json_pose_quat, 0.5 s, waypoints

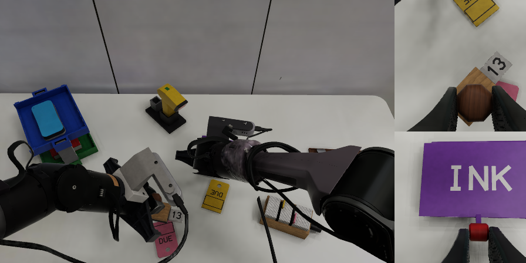R 389 -29 40, 49 -8 -87, -19 -98 -2, 13. L 247 96 135, 27 -43 -86, -85 -53 -1, 24. Camera -2 20 688, 59 -1 -80, -2 -100 0
{"right": {"position": [0.389, -0.029, 0.040], "rotation": [0.017, 0.961, -0.094, 0.258], "gripper": 0.013}, "left": {"position": [0.247, 0.096, 0.135], "rotation": [0.125, 0.843, -0.468, 0.232], "gripper": 0.024}}

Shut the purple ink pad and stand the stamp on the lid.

{"right": {"position": [0.389, -0.031, 0.029], "rotation": [0.024, 0.961, -0.091, 0.260], "gripper": 0.000}, "left": {"rotation": [0.126, 0.843, -0.469, 0.232], "gripper": 0.000}}
